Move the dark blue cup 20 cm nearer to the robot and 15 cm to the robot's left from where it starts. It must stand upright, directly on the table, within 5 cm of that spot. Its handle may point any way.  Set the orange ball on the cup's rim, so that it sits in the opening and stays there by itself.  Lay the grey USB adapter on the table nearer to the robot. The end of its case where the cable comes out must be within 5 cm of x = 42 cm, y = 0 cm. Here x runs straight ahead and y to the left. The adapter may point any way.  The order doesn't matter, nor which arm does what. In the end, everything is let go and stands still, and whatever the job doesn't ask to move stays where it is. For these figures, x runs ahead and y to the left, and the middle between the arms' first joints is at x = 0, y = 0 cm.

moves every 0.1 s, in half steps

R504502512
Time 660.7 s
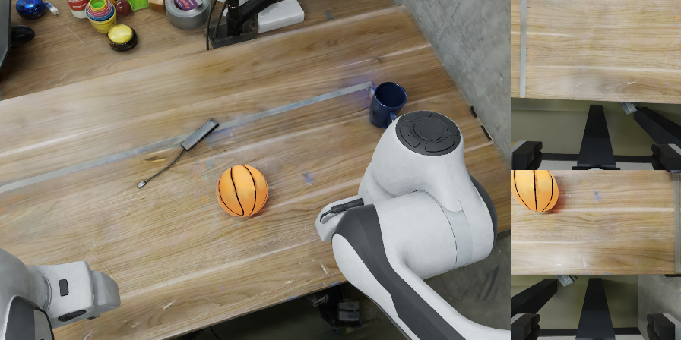C564 R549679313501600497595500530079e583590207 L428678274501600497595500532078e465590167

R506506525500496500500
R517514556500492500500
R526522585500488500500
R537532616498484499493
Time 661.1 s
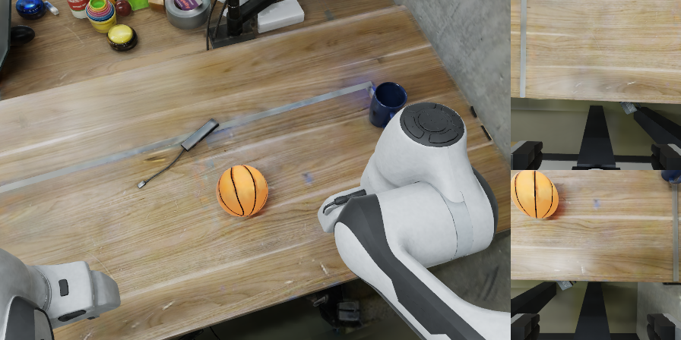C564 R550680319500600499594500533075e582589212 L428678274501600497595500532078e465590167

R542540637498482499493
R545548653497480497500
R547552662497480497500
R547552668495478496496
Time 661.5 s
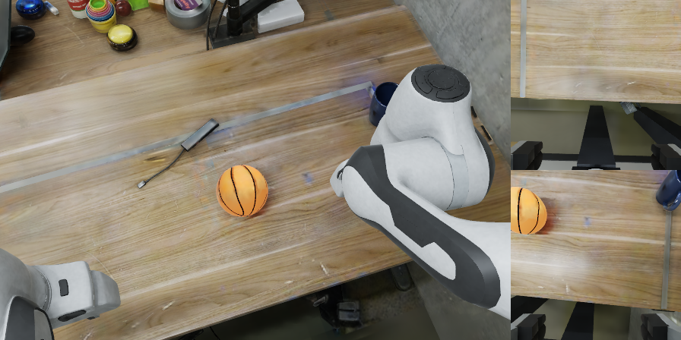C564 R556684339499600500591501541070e578585231 L428678274501600497595500532078e465590167

R545554672497478497500
R546554674497476497493
R546554676497476497500
R543554677498478499500
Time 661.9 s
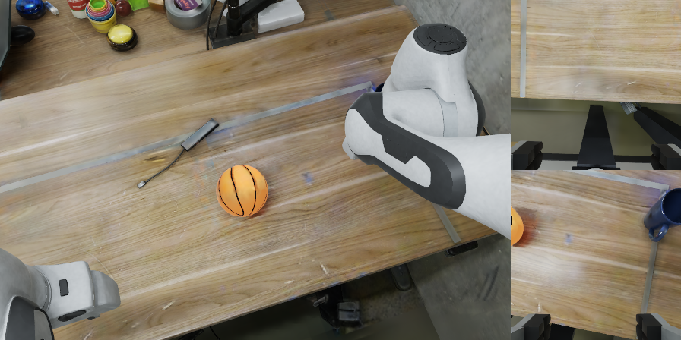C564 R563689361501600500586499550063e573586254 L428678274501600497595500532078e465590167

R543554679497478501500
R541562677499478502494
R540568674499476502494
R538582661497482501500
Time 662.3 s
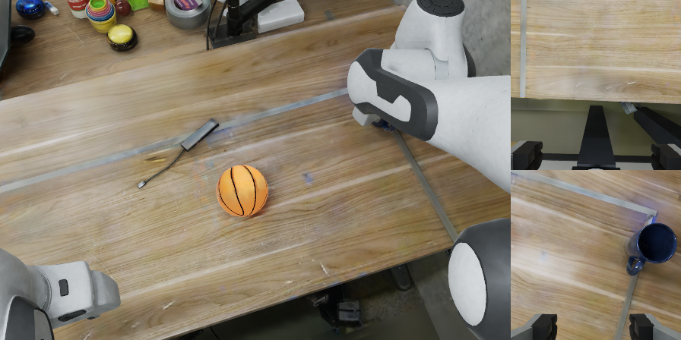C564 R570696384501600502581498559054e570594275 L428678274501600497595500532078e465590167

R533592651497488501500
R527594627495494503500
R520592608495496503500
R512574582495496503500
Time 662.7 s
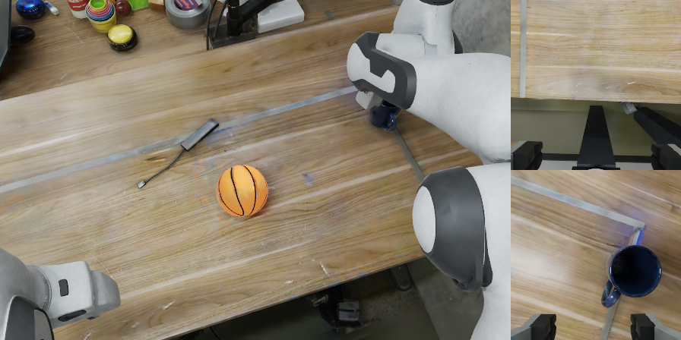C564 R575708401502600502579497561054e568605292 L428678274501600497595500532078e465590167

R506558563497498503500
R501534540496498505500
R498518525496498505500
R497508514496498505500
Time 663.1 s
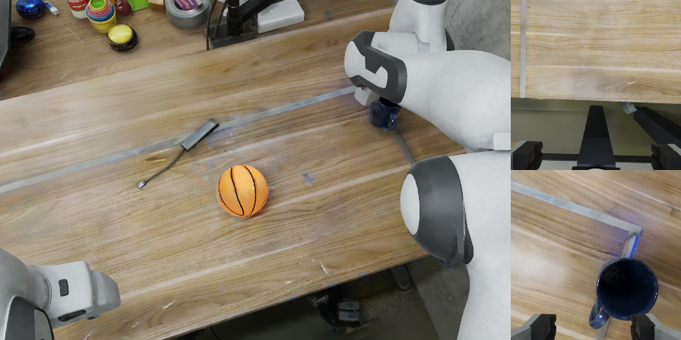C564 R575713407502600502579497561054e568612298 L428678274501600497595500532078e465590167

R497504508496498505500
R497504503496498505500
R497508503496498505500
R499508502
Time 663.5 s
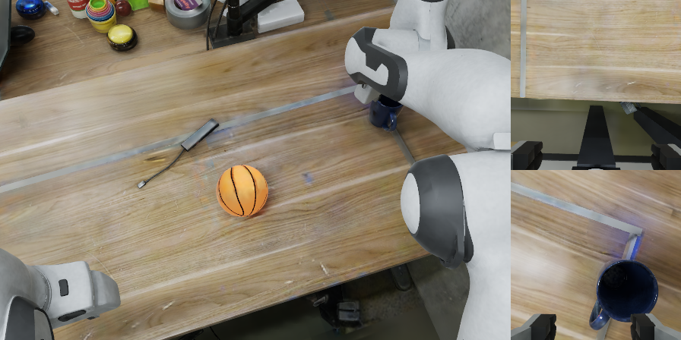C564 R575713407501600501579499562054e569612298 L428678274501600497595500532078e465590167

R499508502
R499506502
hold
hold
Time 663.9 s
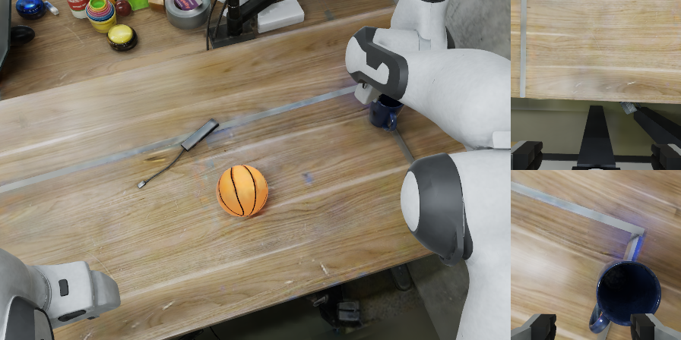C564 R575714408500600500578500562054e569613299 L428678274501600497595500532078e465590167

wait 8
R502514501
R503530503
R503556503
R504578508
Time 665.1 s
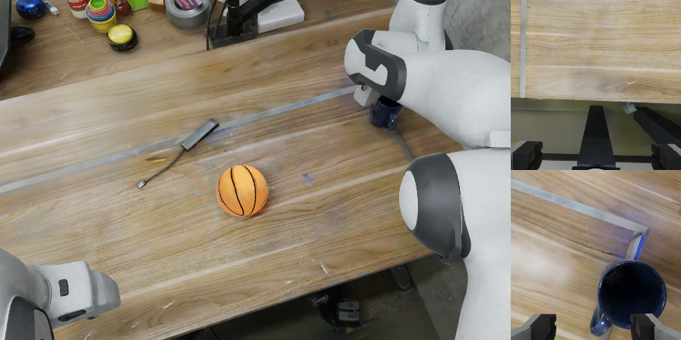C564 R575717407500600499578501562055e569614300 L428678274501600497595500532078e465590167

R505592510
R504598512
R502586513504500499492
R501570515504500499492
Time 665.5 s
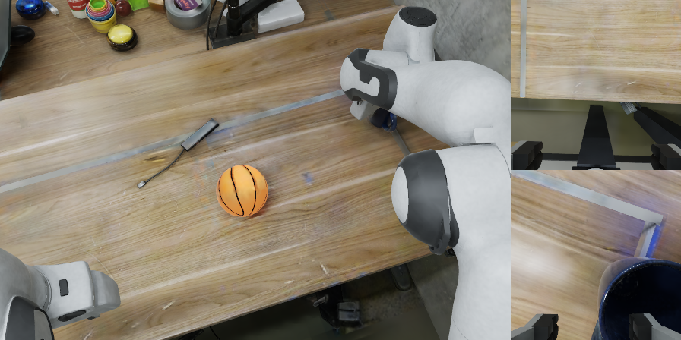C564 R576730406501600498579501562046e569620304 L428678274501600497595500532078e465590167

R501542517506500502484
R501520517506500502484
R501506517506498502484
R501502515506498500487
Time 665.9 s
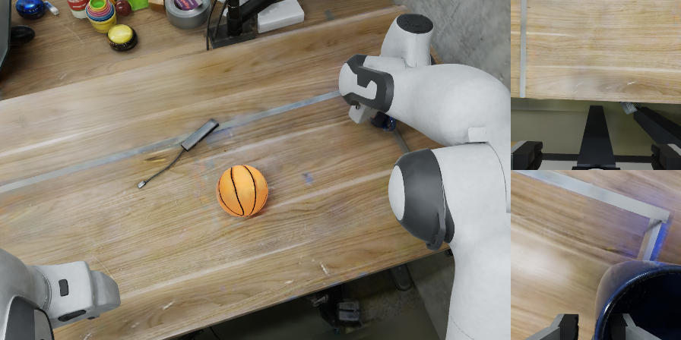C564 R576734407500600498579501562018e569622306 L428678274501600497595500532078e465590167

R498502512506498500492
R499504510504500499490
R500506506504500501493
R501506504502500501494
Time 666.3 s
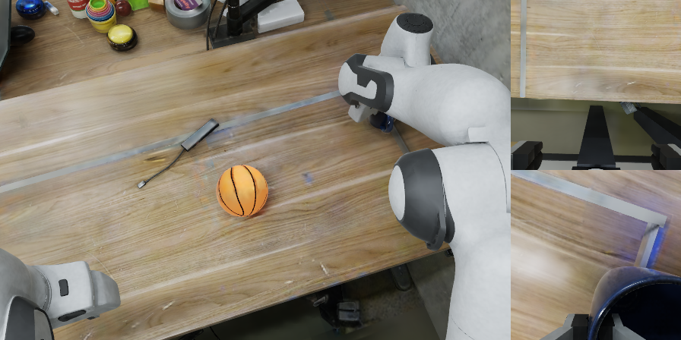C564 R575733408500600499578500562007e569622306 L428678274501600497595500532078e465590167

R501506504502500501495
R501506503502500501495
R501490503
R502476501
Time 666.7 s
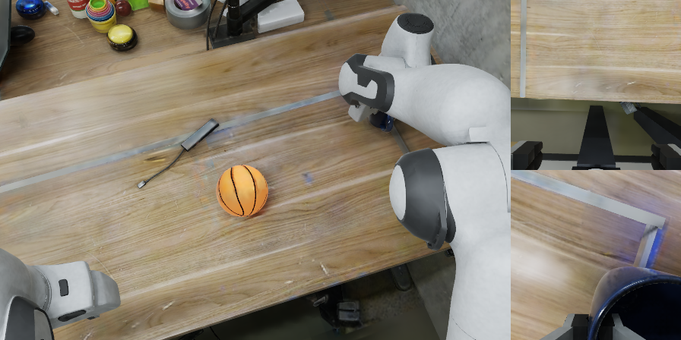C564 R576733408500600500579500562007e569622306 L428678274501600497595500532078e465590167

R502460501
R500446500
R500446500
R499450496
R499456491
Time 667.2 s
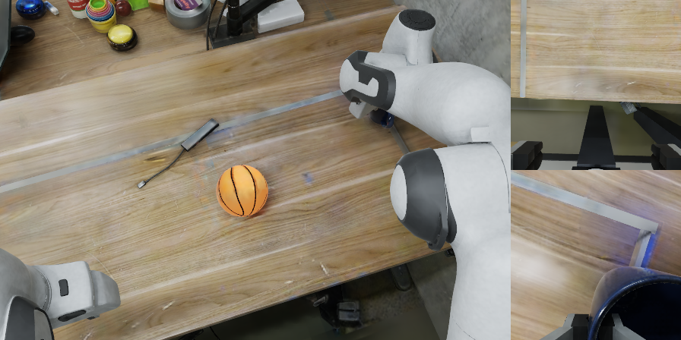C564 R576731410500600502579499562007e569622306 L428678274501600497595500532078e465590167

R499462489
R500464487
R500464487
R500466487
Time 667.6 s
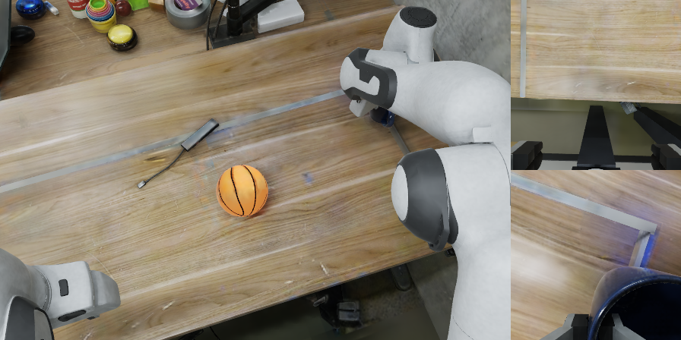C564 R575729410499600501578500562007e569621305 L428678274501600497595500532078e465590167

R501474490
R501486490
R503498491
R503508491
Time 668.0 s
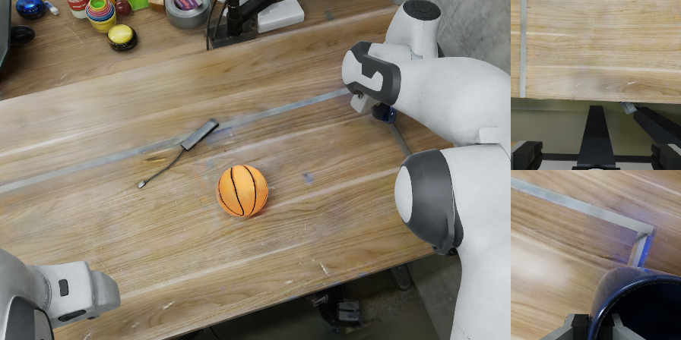C564 R575726409499600500579501562007e570619304 L428678274501600497595500532078e465590167

R504510495
R503506499
R503502503
R502500507
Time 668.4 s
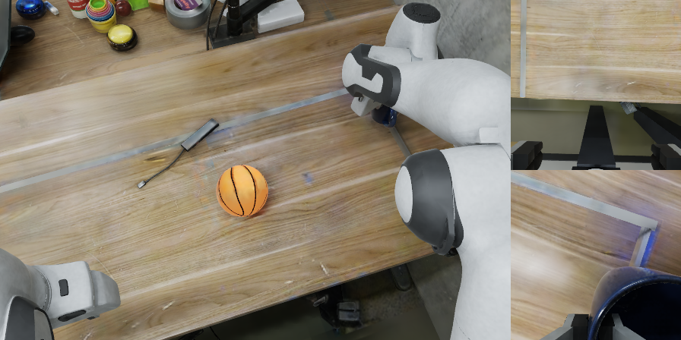C564 R576727408499600499579501562007e570619304 L428678274501600497595500532078e465590167

R500498506
R500500506
R498500506
R499500504
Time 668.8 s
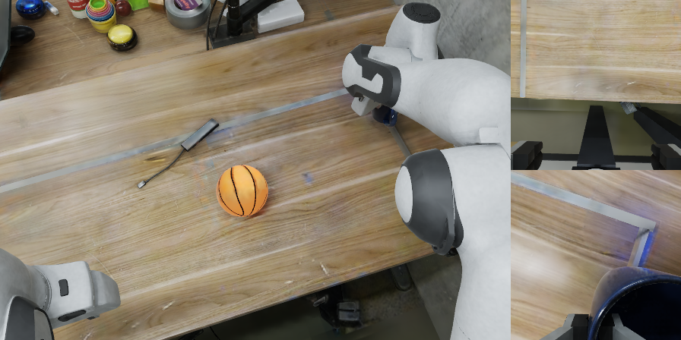C564 R576727408499600500578501562007e570619304 L428678274501600497595500532078e465590167

hold
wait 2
R494498492501498498493
R492496480
R484492452498494499493
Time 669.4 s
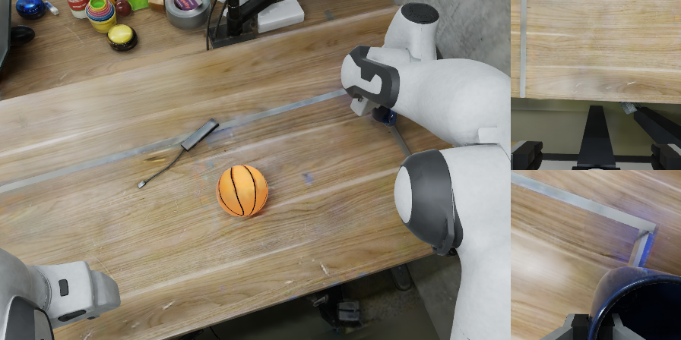C564 R575727408500600501578500563007e569618303 L428678274501600497595500532078e465590167

R478486427498492499493
R473478398498488499493
R468474375500486500493
R464474357499484502493
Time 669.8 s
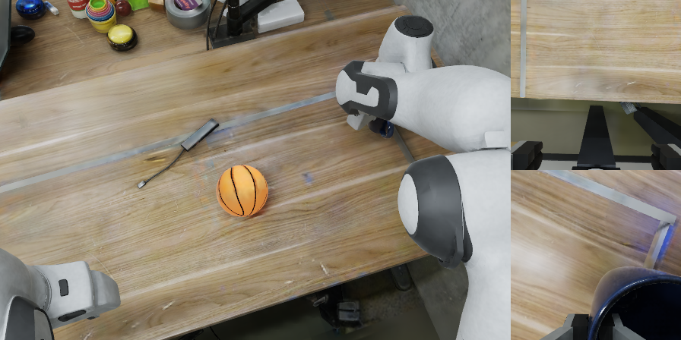C564 R571726397501600500575499567007e568611297 L428678274501600497595500532078e465590167

R462476345499484502493
R459482336499482502493
R456488331501480503493
R455490326501480503493
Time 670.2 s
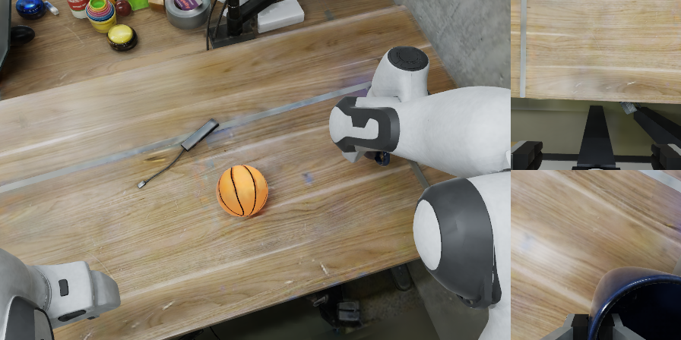C564 R565725377501600500569500573007e567601286 L428678274501600497595500532078e465590167

R454492324501480503493
R459500334501480503493
R461506347501480503493
R474522390502486501493
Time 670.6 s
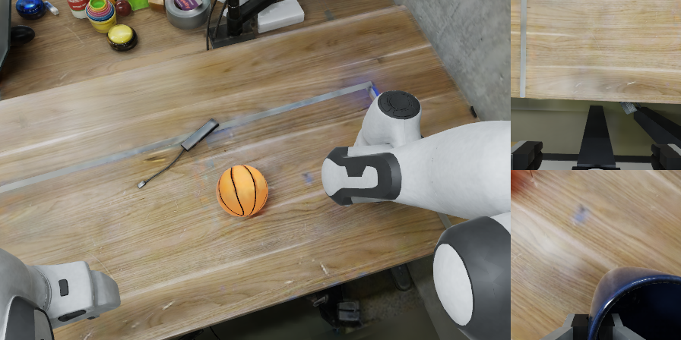C564 R559727354501600499562500579007e567594275 L428678274501600497595500532078e465590167

R485534427502492501493
R493534464
R498530487
R498526499
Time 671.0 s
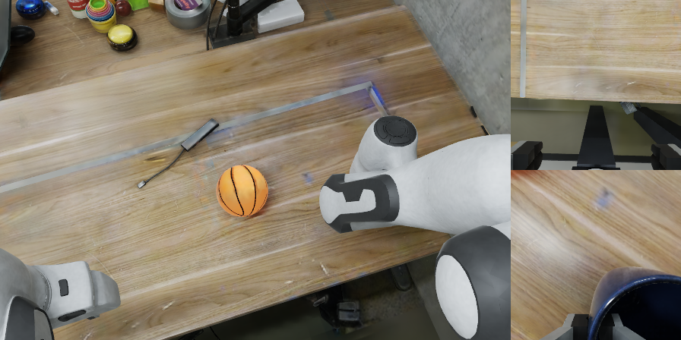C564 R558731347501600500560500580007e567593274 L428678274501600497595500532078e465590167

R498524506
R498520506
R496516505
R496510507
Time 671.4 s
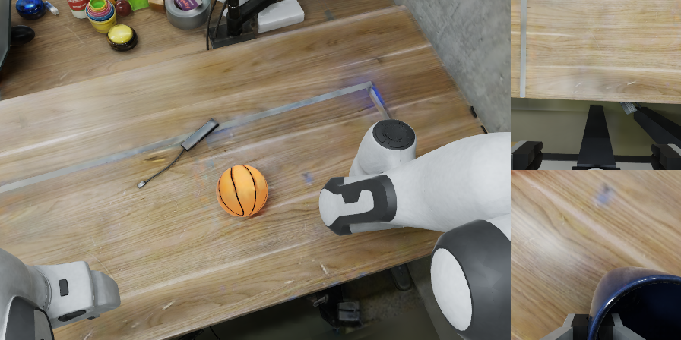C564 R558733347501600500560500580007e566594275 L428678274501600497595500532078e465590167

R496508507
R496508507
R496508507
R498508506
R498508506
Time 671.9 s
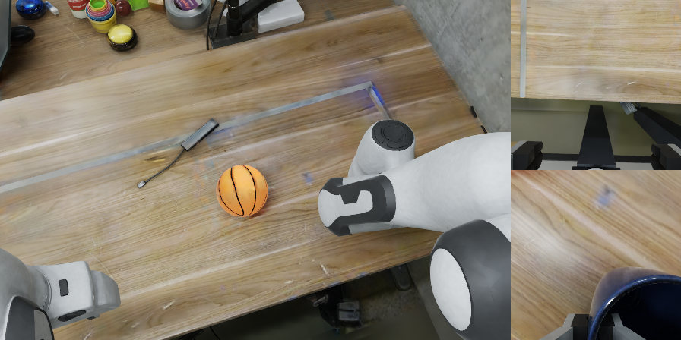C564 R557733347501600500559499580007e566594275 L428678274501600497595500532078e465590167

R500508506
R501508504
R501506503
R502506501
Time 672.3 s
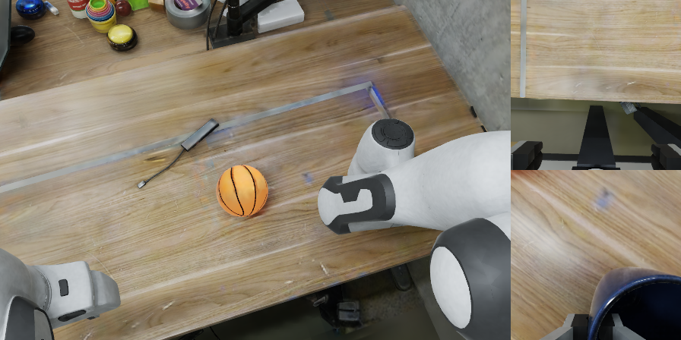C564 R557733348500600501559499580007e566594276 L428678274501600497595500532078e465590167

R503506499
R503506499
R501506498
R501506498
R501506498
R501506498498500499540
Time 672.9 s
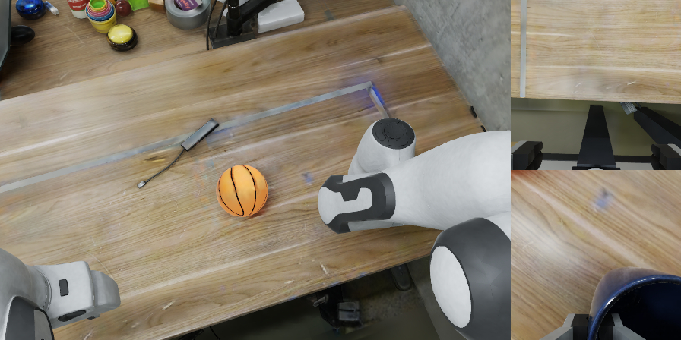C564 R557733348500600501560499580010e566594276 L428678274501600497595500532078e465590167

R501504498498500499540 L500498500
R501492498498500499537 L496506511501504504495
R501476498500500500516 L492512523500508506495
R500440500501498503500 L481528550501516515485
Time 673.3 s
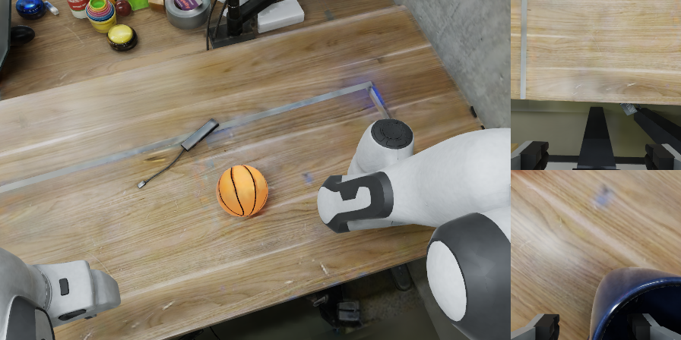C564 R557735348500600500560500580050e566594276 L428678275500600498595501531068e465590169

R501412496 L473542573501524523491
R497386495498478512500 L472564600501534528489
R492368491497460522500 L477578619499542527500
R468388500496444530500 L489592631501548523500
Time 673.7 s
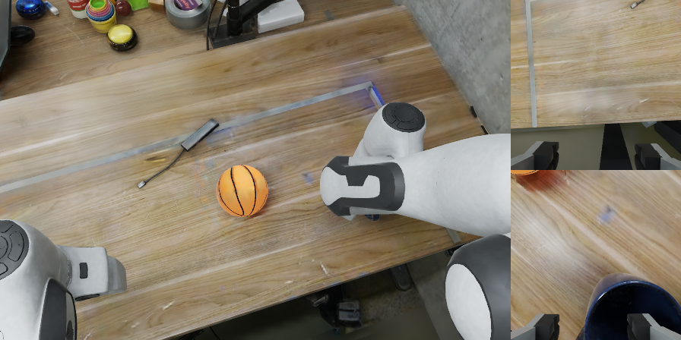C564 R556724350494600499550504587050e568591270 L425685287486599503598513517054e462586181

R446414511497438533500 L501602635502552520500
R420448524497434535500 L521612636504554512500
R404476533495432534500 L538618636507558504500
R397492541493430533500 L565622632510560495500
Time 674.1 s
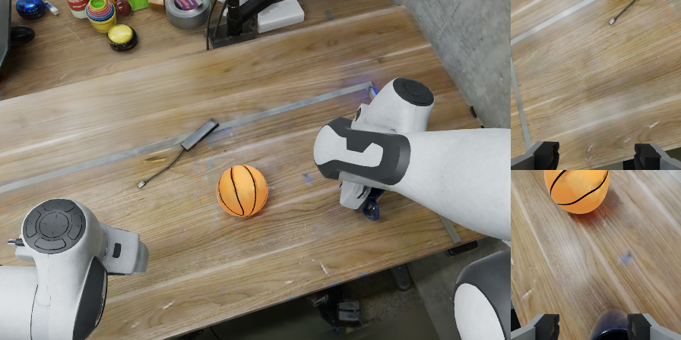C564 R545716354478597493517511598050e568591269 L429698305481597512598520491054e456585203

R396502551493430533500 L585624630514562490500
R397506556492432535505 L609618621518560483500
R399506561492432535505 L623612616522560478500
R402510560492432535505 L623596597524552474500
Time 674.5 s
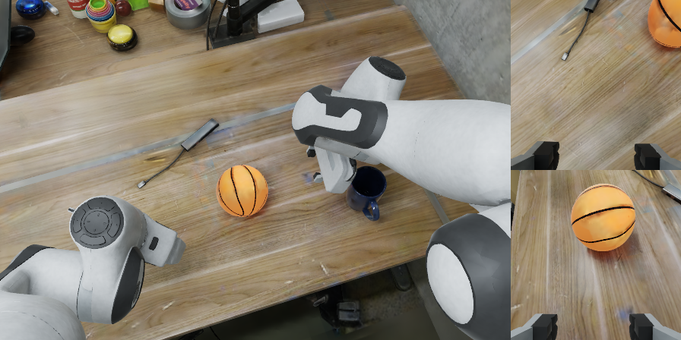C564 R529718361466592481480513597053e566597280 L445713321495596526592515464054e450589224

R406514559492432535500 L615582583522544472500
R412528555492432535500 L603572569525536470500
R419538551492432535500 L596568564525532469500
R432548545493438533500 L588566557526526467500
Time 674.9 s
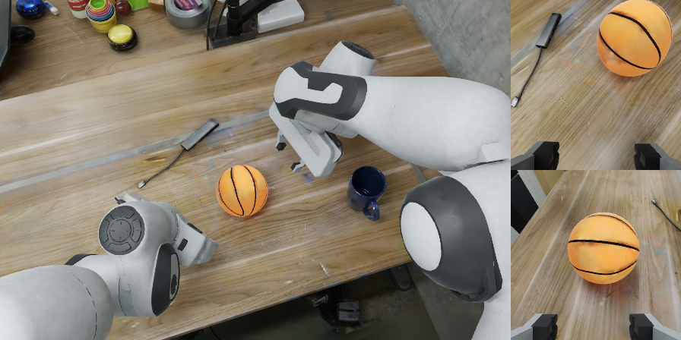C564 R516723368459584466447508584053e564608293 L463722329514592536584508447054e444596238

R444552540494442530500 L588566553524522466500
R459548535495450521500 L577562547522518467500
R471540530497456516500 L568556542520516471500
R480524523497466509500 L552544534517512476500
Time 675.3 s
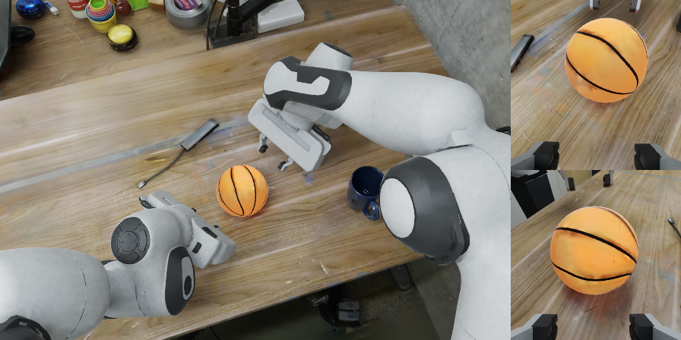C564 R508733372456578455429501570053e564620304 L474729334529586543580502440054e433606249

R488510517498472506500 L539534528515510482500
R496496511497480501500 L524522523511506487500
R502486507499486497500 L513514517507504492500
R508480503499490496500 L508508513506504496500
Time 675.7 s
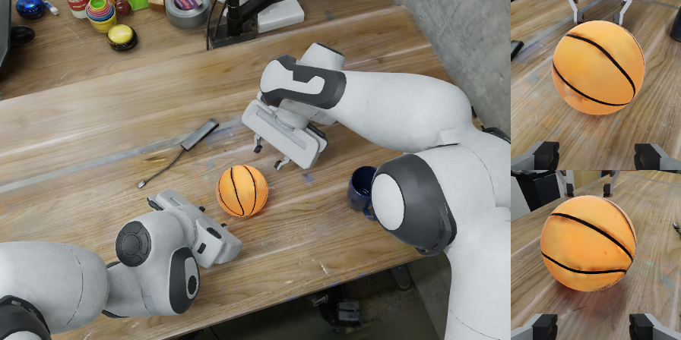C564 R506736374456576451424498565053e563626308 L477733336535582545579500439054e428612253

R509478499499492496500 L506504508506504496500
R510478497500492494500 L504502506505504497500
R510478495498492493500 L504504506503504497500
R508480496500494494500 L503506503
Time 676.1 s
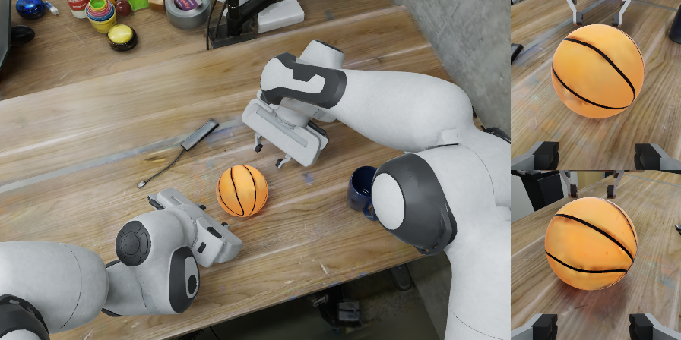C564 R507735374458576450422498563053e563627308 L478732337536582545578500438054e427613254

R504484495 L501506503
R504488495 L501504503
R502490494
R502494494
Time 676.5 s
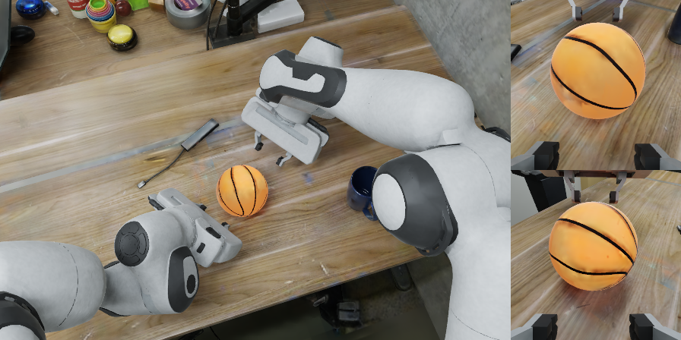C564 R507733374460576450421499562053e563626308 L478733337537581546578500437054e426615254

R502498494
R500500494
R501502492
R500502494
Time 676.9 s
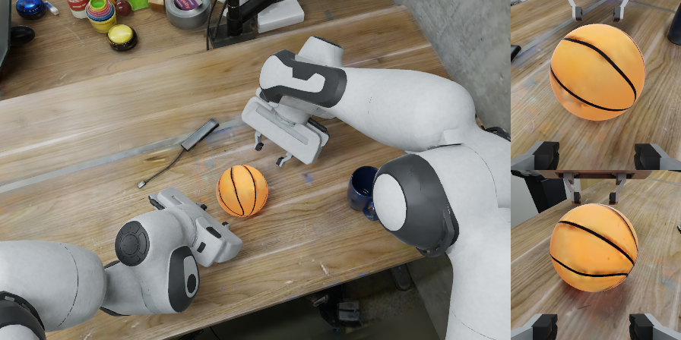C564 R507733374460576449422500562053e563625307 L478733337537581546578500437054e426615254

hold
hold
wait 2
R499502504
R499504504
